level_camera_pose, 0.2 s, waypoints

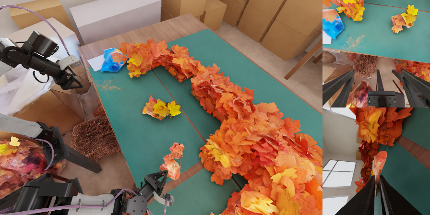R 15 698 108, 71 22 67, 2 94 -33, 9. L -399 519 486, 39 88 28, 60 -1 -80, 90. Camera 838, 0 84 54, 100 0 0
R504675277571522567502594467009 L400630371539588528560499420090

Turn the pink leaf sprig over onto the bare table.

R504675277569522569501595468004
